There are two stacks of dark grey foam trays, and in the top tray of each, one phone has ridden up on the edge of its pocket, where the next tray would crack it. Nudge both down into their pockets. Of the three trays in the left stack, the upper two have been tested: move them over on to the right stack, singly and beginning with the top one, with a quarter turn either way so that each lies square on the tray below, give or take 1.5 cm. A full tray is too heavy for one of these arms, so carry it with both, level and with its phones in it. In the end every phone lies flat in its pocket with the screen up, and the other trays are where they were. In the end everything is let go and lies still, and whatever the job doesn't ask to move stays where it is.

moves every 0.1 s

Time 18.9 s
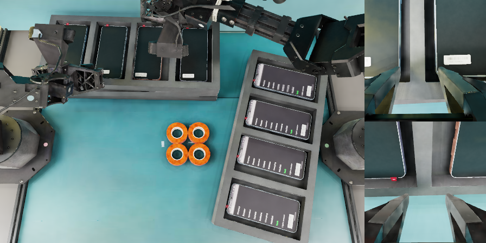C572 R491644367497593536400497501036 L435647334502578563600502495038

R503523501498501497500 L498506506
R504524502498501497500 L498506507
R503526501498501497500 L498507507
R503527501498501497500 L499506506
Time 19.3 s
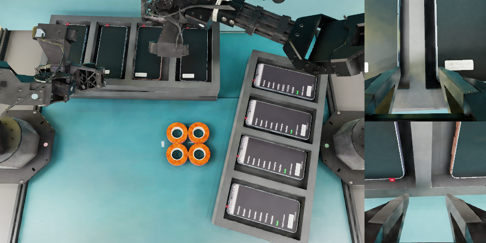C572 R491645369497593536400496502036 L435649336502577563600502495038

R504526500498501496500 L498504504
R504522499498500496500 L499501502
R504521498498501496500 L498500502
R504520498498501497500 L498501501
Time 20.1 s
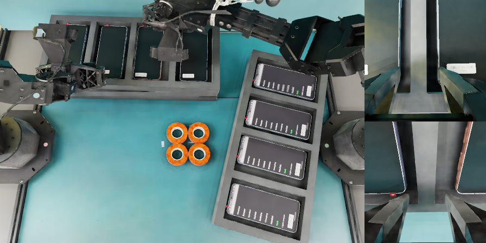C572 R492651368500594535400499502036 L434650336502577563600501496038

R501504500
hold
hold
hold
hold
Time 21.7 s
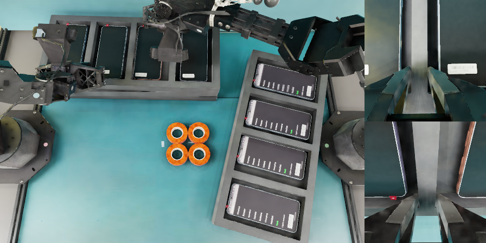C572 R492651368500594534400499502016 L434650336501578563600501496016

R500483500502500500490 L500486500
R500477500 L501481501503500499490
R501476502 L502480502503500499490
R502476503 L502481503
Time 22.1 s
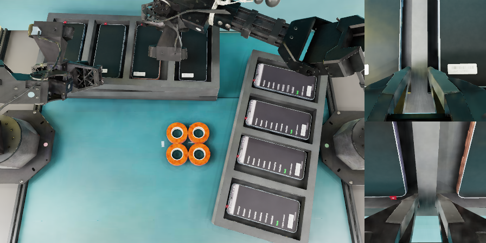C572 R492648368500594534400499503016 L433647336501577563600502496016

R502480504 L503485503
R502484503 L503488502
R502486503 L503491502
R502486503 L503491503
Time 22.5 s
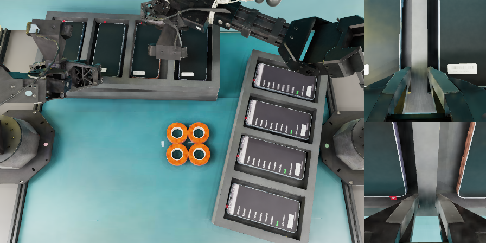C572 R492647367500594534400499503016 L433646336501577563600502496016

R502486503 L503491503
R502486503 L503491503
R501488503 L503493502
R501491502 L502495502
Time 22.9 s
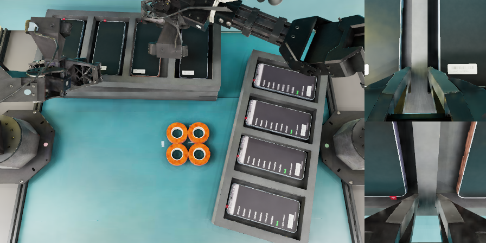C572 R492645368501594535400500502016 L434644336501577564600502496016

R500494502 L501497501
R500495501 L501498501
R499496501
R499497501
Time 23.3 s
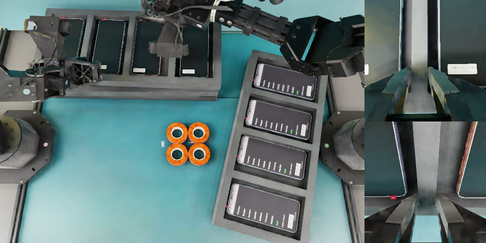C572 R492644368501593536400500502016 L434643336502576565600501496016

hold
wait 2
R501497498500501501490 L501498499
R503494494500502500490 L502495497500501500490
R510492483500505500490 L506494492500504500490
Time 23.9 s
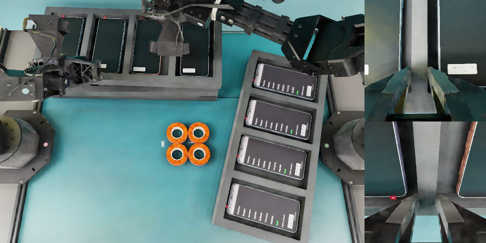C572 R493643368501593536400499503016 L435642336502576565600501495016

R516494472500507500490 L510495488499507500490
R521498465500509500490 L512498485499509500490
R523500463500510500490 L514499485499509500490
R521502464500510500490 L514501485499509500490
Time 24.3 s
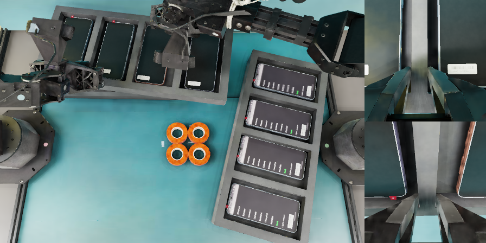C572 R500641357504594535401499513016 L439640332509576565599501485016

R522503464500510499490 L515502486498510500490
R523504462500510499490 L516502486498510500490
R524504460500510499490 L517502487499511500490
R516504471500507499490 L512503490499507500490
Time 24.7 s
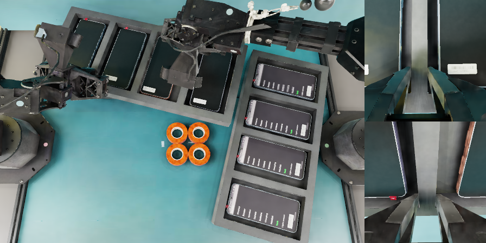C572 R508640346508594534403499525016 L444640328517576563596501474016

R517506472500508499490 L513503491499508500490
R520507467500509499490 L517503491499510501490
R524507462500511499490 L520503489499511501490
R517507472499508499490 L514504491498507501490
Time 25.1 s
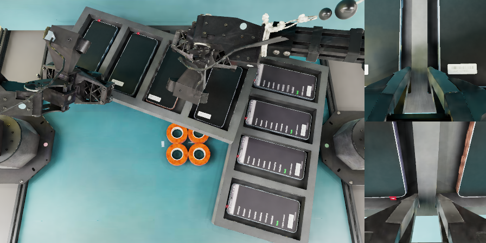C572 R514640337511594533406498535016 L449640326523576561593501464016

R517507471499508499490 L515504492498508501490
R520507466499510499490 L519504493499510501490
R524507460500512499490 L523504492499512501490
R517508471500509498490 L517504493499509501490
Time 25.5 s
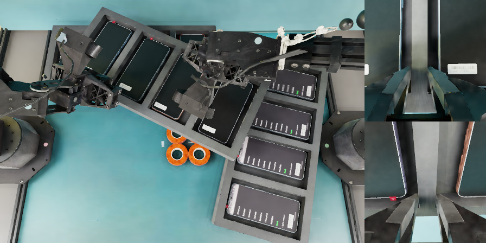C572 R521640328514594532411498545016 L455640324529576558589501454016

R517509469499509498490 L518503493498509500490
R520509465499511498490 L522503493498511500490
R524510459499513498490 L527503493499513500490
R518509470499509498490 L520502494499510500490
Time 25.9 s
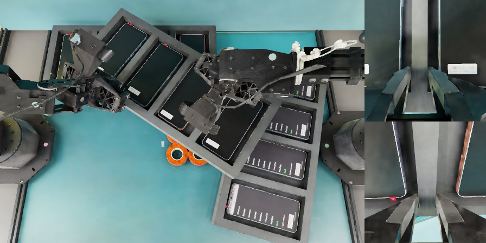C572 R527640318517594529417498556016 L461640323536576554582501443016

R518509471499509498490 L522502495499510500490
R521510467499512498490 L527501496499512500490
R525510460499514497490 L532501495498515500490
R518510470500509497490 L524501495498510500490
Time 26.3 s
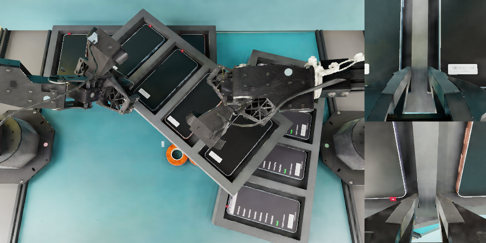C572 R534639308520595526426498567016 L469640322541577549574502433016

R519510471500510497490 L527501496498511499490
R522511467500512497490 L532501496498513499490
R525510461499514497490 L538500495498516498490
R527511460499515496490 L541500495498516498490
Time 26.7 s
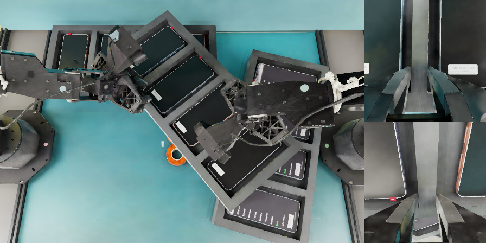C572 R540640298522595521437497578016 L478641322547578541563503422016

R527511460499516496490 L544499496498517498490
R525512464500514496490 L541498497498515498490
R525512466500514496490 L543498496498515497490
R525512466500514495490 L545498497498515497490
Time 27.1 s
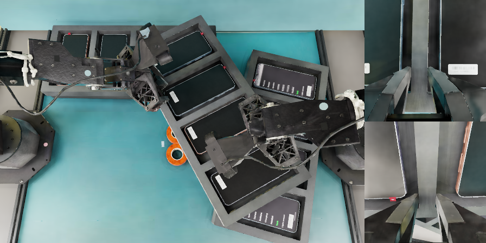C572 R547640287525596516453498588016 L491642323553579531547503412016

R524512468500514495490 L544498497498515497490
R523512469500514495490 L544497497498515497490
R523512470500514495490 L546496496498515496490
R523512471500513495490 L546496496498515496490
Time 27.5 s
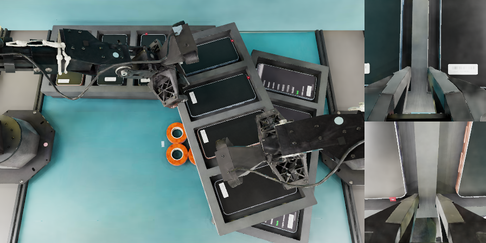C572 R553641277527596509471499596016 L505643323558580519529502404016

R523512473500513495490 L547495496498514497490
R522513474500514495490 L547494496498514497490
R521513474500514495490 L548493496499514496490
R517512482500508495490 L533492496499509496490
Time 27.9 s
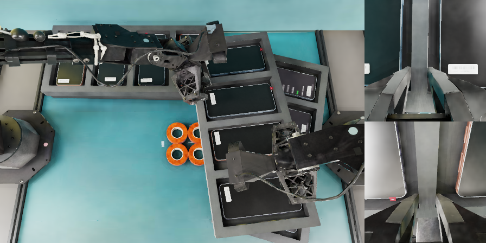C572 R559641270528596503487501599016 L519644323559580508512501401016

R516512484500508495490 L534491495499509496490
R517512482501511495490 L540491496499512496490
R519513479501513495490 L547490496499514496490
R516512484501508495490 L534489495499510496490
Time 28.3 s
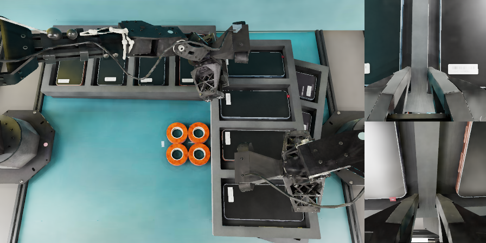C572 R562642265528596498501501600016 L530645323559581499498500400016

R515512484501508495490 L534489495499509496490
R516513484501510495490 L537489495499511496490
R517513484501510495490 L539488495499511495490
R515512487500507495490 L531486494499509495490
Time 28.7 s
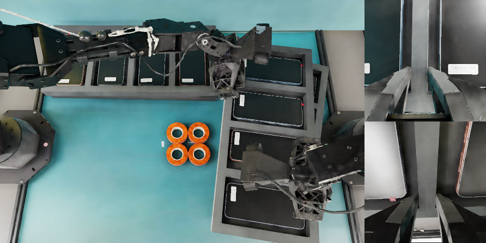C572 R565642261527596494514502599016 L540647323558581491486499401016

R513512490501505494490 L526486494499507495490
R513512491501505494490 L524484495500506495490
R512512491501504494490 L523484495500506495490
R512512491501503494490 L520483494499505495490
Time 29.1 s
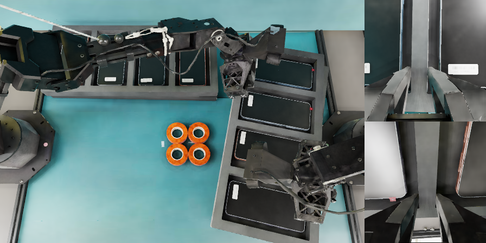C572 R566643259527596491521503598016 L546647323557581487479499402016

R511511492501503495490 L517483494499504495490
R511511493501502495490 L515482494499503494490
R512512493501502494490 L515482493499503494490
R511512493501502494490 L515481493500503495490
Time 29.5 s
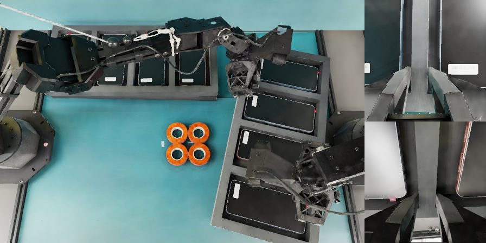C572 R567643258526596490524503597016 L549648323557581485476499403016

R511511493501502494490 L515481494499504495490
R511511493501501494490 L513481494499503495490
R510511494501500494490 L510481495499501494490
R509511494501499494490 L508481494499501494490
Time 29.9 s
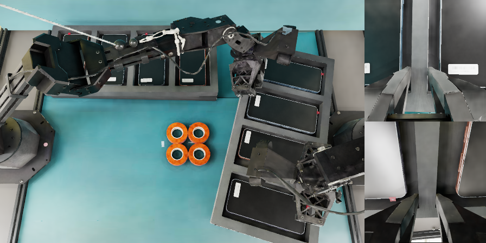C572 R567643258526596490526503596016 L551648323556581484473499404016

R509511494501499494490 L507481494499500494490
R509511494501499494490 L507481494499500494490
R509510495501499494490 L507481495499500494490
R506508497501500496490 L505482496499500495490
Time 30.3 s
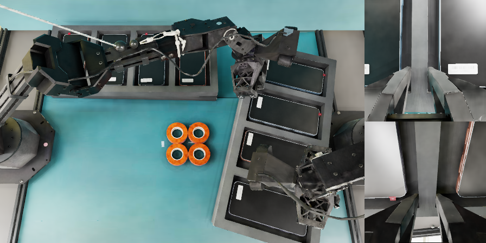C572 R569645257530595491525502597016 L552647321558580483473499404016

R503505499 L503484498500500497490
R501502500 L502486500
L501486500
L502486500
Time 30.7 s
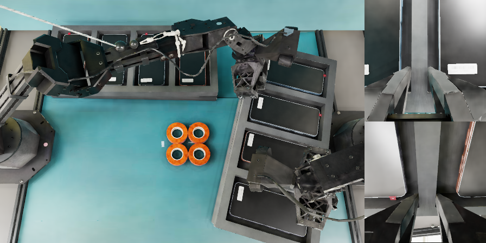C572 R569646256531595491525501597016 L552647321558580483473499404016

L501487500
L501488500
L501491500
L501494500
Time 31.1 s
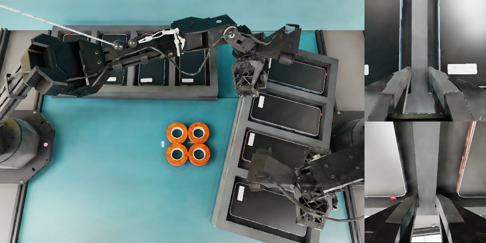C572 R570646256531595491526501597016 L553645321559579483472500404016

L501496500
L501498499
hold
hold
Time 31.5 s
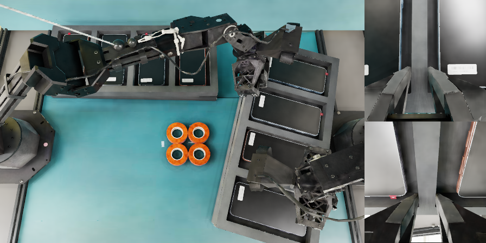C572 R570646256531595491526501597016 L553644321559579483473500404016

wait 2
R501503501 L499504501
R500505501500499500490 L499508501
R501509502 L499513501
R500512501 L498518500
R500512501 L497520500
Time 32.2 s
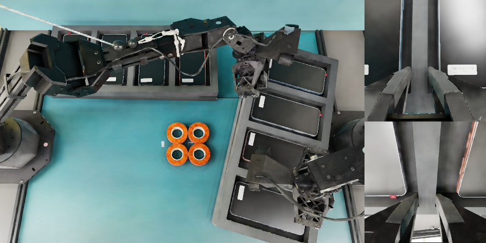C572 R570648257531595491526500597016 L553646321560578484473501404016

R500511501 L497520499
R500508501 L497517499
R500505501 L497516500
R499503501 L497517500
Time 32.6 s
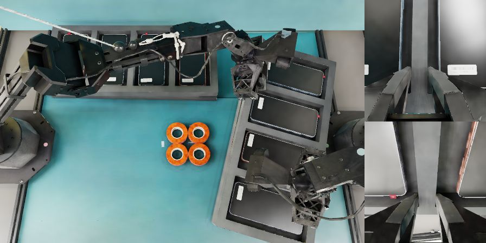C572 R570651256532594491526500597016 L553648321561578484473501404016

R499503501 L497519499
R499503501 L496521500
R499504501 L496523500
R499503501 L496522499
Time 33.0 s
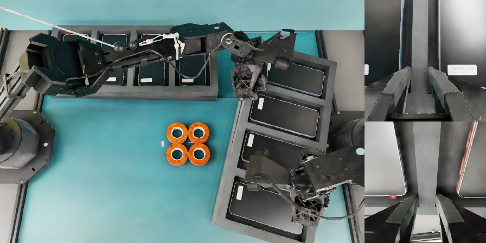C572 R570651256532594491526500597016 L554649321562577484473501404016

R499503501 L496520499
R499503501 L496520499
R499503501 L496520499
R500503501 L496520499
R500503501 L496520499
R499503501 L496518499
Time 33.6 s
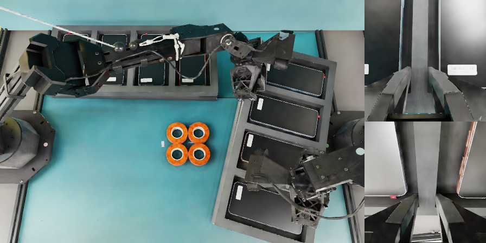C572 R570651257532594491526501597016 L553650321562577484473501404016

R500503501 L496515499
R500502501 L497514499
R500502501 L497513499
R500502501 L497512499
R500502501 L497512499
R500501502 L497506500
R501501503 L497501499
R501500502500499500521 L497500499499500502521
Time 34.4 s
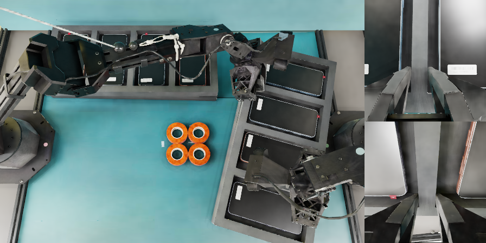C572 R570651257531595491525501597018 L553650321561577484473501404018

R500499502500499500521 L497499499499500502521
R501498502500500500516 L498497500500500501516
R501496502 L500494501
R501489502 L500487501
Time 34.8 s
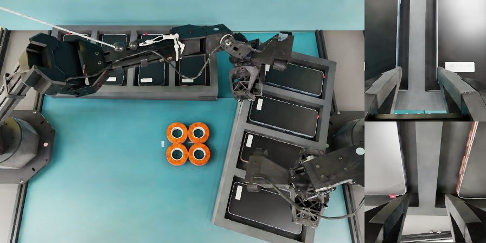C572 R570651257532594491524501597036 L552651321560578483473499404035

R500482502 L500481501
R496468507501496501500 L496465502501495499500
R491458512500492502500 L492452502502491498500
R486467521500488502500 L479455501502488497500
